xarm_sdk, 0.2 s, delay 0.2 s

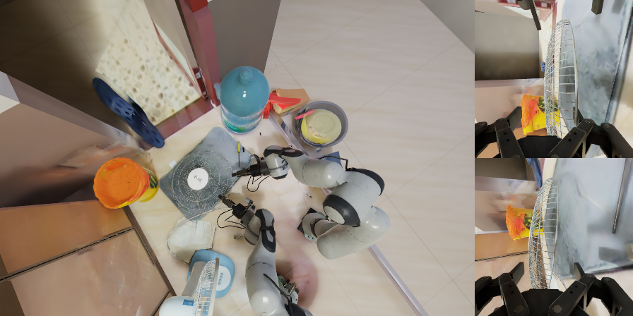R 585 -183 98, 62 71 -34, -26 -22 -94, 88. L 578 -35 134, 97 0 -24, -24 0 -97, 88. Camera 528 -131 1191, 10 -14 -99, -81 -59 0
right.set_servo_cartesian([585.1, -183.2, 98.4, -110.0, 2.7, -42.3])
right.set_gripper_position(848)
left.set_servo_cartesian([577.7, -35.2, 134.1, -104.1, 0.1, -90.3])
left.set_gripper_position(847)

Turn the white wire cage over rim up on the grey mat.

right.set_servo_cartesian([585.9, -188.4, 102.9, -109.1, -0.1, -44.3])
right.set_gripper_position(850)
left.set_gripper_position(846)
